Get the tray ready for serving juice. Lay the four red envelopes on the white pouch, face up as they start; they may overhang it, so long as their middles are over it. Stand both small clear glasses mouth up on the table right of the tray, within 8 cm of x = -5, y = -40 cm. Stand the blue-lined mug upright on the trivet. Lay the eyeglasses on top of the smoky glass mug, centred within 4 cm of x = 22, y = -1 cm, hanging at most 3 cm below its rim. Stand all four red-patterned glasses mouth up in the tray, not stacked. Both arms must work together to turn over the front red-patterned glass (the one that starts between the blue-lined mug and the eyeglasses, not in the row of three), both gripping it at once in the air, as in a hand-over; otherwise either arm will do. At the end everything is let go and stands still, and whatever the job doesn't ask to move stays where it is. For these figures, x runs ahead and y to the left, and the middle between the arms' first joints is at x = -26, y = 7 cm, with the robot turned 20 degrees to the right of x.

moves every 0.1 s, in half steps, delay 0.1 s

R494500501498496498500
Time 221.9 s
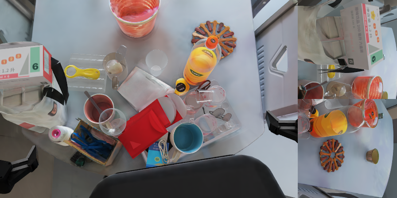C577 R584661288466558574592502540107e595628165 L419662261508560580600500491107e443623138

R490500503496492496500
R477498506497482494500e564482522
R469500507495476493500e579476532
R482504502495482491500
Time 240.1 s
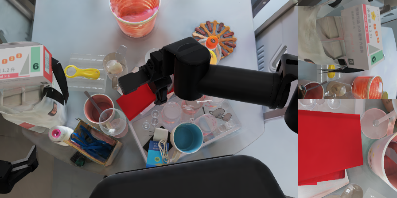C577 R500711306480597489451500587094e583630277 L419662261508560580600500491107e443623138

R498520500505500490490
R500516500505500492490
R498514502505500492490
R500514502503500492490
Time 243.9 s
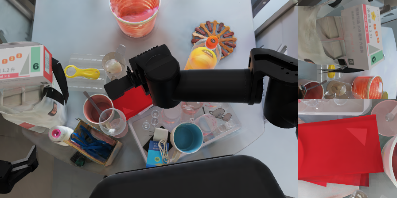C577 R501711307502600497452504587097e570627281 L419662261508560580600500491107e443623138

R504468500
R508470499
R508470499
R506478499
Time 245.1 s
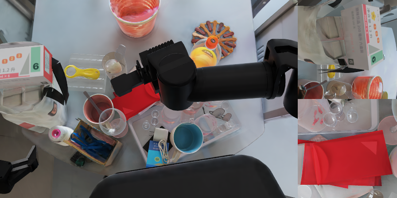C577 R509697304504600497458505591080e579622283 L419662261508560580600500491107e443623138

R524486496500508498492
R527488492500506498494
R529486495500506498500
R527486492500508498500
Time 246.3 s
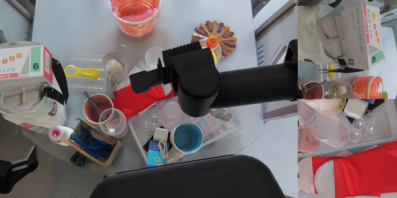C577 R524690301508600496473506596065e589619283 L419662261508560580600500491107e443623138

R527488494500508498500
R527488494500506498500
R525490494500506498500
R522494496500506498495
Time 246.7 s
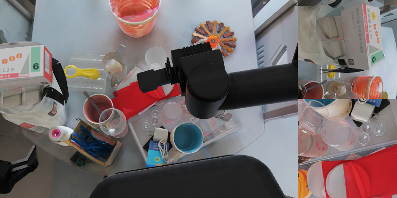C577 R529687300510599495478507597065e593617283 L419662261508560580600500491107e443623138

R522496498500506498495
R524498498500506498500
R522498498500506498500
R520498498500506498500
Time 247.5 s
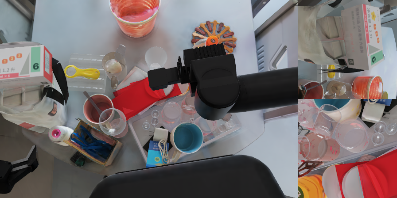C577 R536686299512599495485507599061e597617281 L419662261508560580600500491107e443623138

R514504497
R512500499500504500500
R508498499
R508502497500504500500
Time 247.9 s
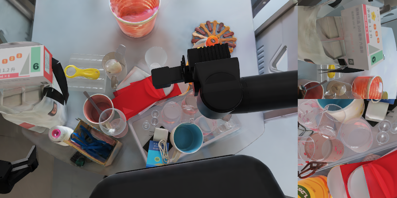C577 R539686299513599495487507599061e599618280 L419662261508560580600500491107e443623138

R508502499
R510506499498504498500
R512504501500504498500
R512504501500504498500
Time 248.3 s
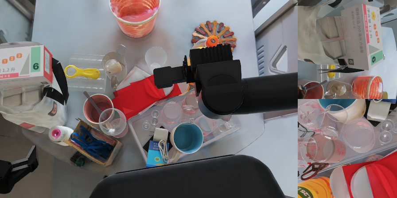C577 R540686299513599495489507599061e599619279 L419662261508560580600500491107e443623138

R512506499498506500500
R512504501
R510502501
R504502498
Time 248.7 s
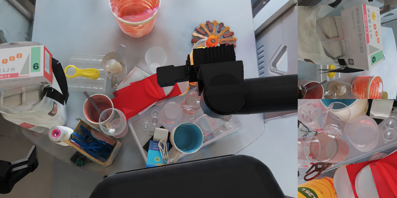C577 R542687299514599494492507599061e600619278 L419662261508560580600500491107e443623138

hold
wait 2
R500506498
R502514498
R504524498500502498500
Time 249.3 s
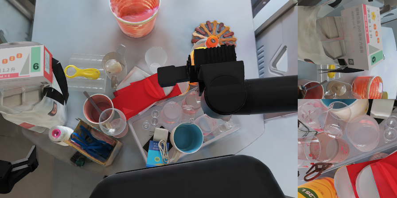C577 R542688299513599494492507599061e601620277 L419662261508560580600500491107e443623138

R506528499
R504526496
R504526496
R504526498e502504496
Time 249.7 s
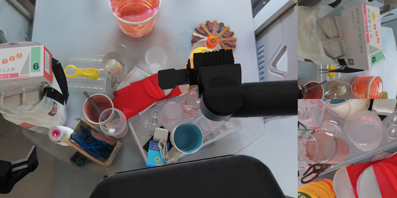C577 R543693299514599494493507599061e601623275 L419662261508560580600500491107e443623138

R504526496e502502498
R504518500
R504518498
R502512498500500500473
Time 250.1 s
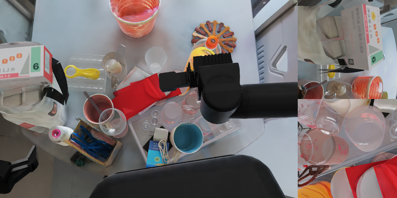C577 R544697299514599494493507599061e601624274 L419662261508560580600500491107e443623138

R500504498500500500473
R500500500500500500482
R500500500500500500490
R500500500500500500490
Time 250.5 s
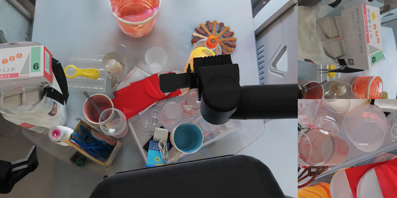C577 R544699298514599494493507599044e601624274 L419662261508560580600500491107e443623138

R500500502500500500490
R500492502
R500484502
R502474502
R504470502
R504468502
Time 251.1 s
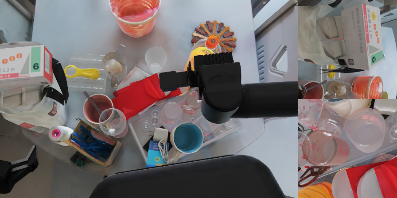C577 R544695298514599494493508599044e601623275 L419662261508560580600500491107e443623138

R502480502
R502484504
R502482502
R502486502
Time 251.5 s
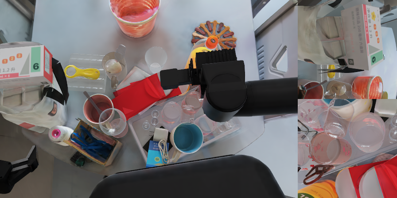C577 R544691299514599494493507599044e602620276 L419662261508560580600500491107e443623138

R502496500
hold
hold
R506500501502504504490
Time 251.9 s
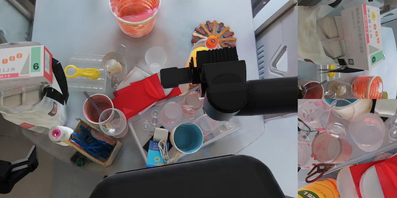C577 R544690299514599494493507599044e603620276 L419662261508560580600500491107e443623138

R510498503503510506490
R517496508505518513490
R521498510506524519490
R516500505503516512490
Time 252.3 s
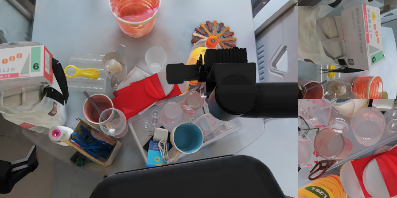C577 R547689301507600497501503600044e606623272 L419662261508560580600500491107e443623138

R516500501503516512490
R519496510506522519490
R519496508505520514490
R520498504505518514490
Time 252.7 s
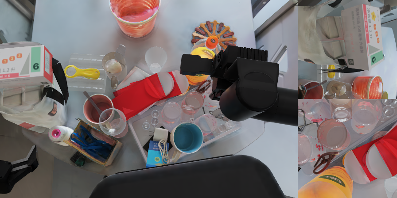C577 R550688303496600501514500599044e612627263 L419662261508560580600500491107e443623138

R521496510506522519490
R522498506503520514490
R520498506505520514490
R521496510508522519490
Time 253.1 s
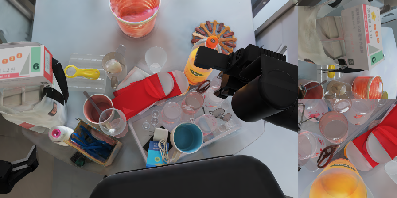C577 R554687305486599506527498596044e616632253 L419662261508560580600500491107e443623138

R518498504504518516490
R518500504502520516490
R519496510506524519490
R517498508505518514490
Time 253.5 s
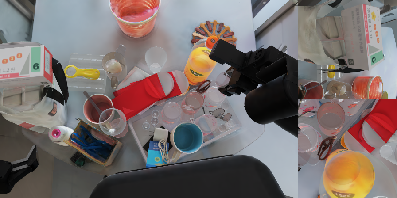C577 R558686307476596514541497591044e616637242 L419662261508560580600500491107e443623138

R518500506505518514490e478536440
R521496512508524519490e465544428
R518504504505520514490
R522506506509520513490
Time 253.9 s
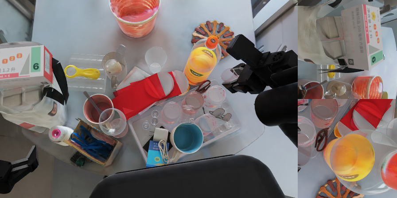C577 R561685309468592522554498584044e612644230 L419662261508560580600500491107e443623138

R521506512515524515490
R516508503507518513490
R514512503509518511490
R519514514517524512490e434530436
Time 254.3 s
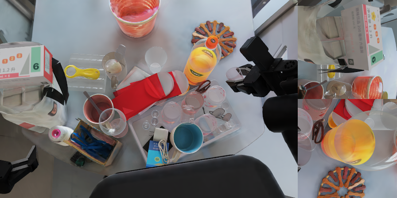C577 R565686312464587534565497576044e605649219 L419662261508560580600500491107e443623138

R512514503509518511490e445522449
R516516503509520511490
R521514512517524512490
R516516501509520511490
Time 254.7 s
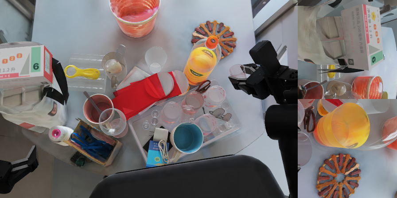C577 R567688315464580548575494566044e594654210 L419662261508560580600500491107e443623138

R518516502509520511490e477500464
R521514512517524512490e474498459
R520514504509518509490
R518518504509518511490
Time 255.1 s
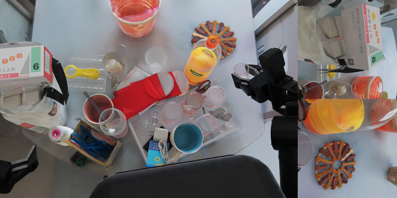C577 R571691316466572561584495554044e586654201 L419662261508560580600500491107e443623138

R521514512517524512490
R516518503509518509490e492494473
R516518503509518511490e508490475
R523518508515520509490
